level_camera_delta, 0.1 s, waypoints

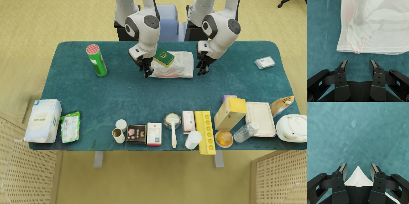R -57 903 647, -15 99 -8, -54 -1 84, 46. L 256 911 669, -26 97 2, 6 -1 100, 42. Camera 957, 0 89 45, 100 0 0

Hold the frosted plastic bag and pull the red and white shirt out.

R500516499499500500499 L491508499499500500499
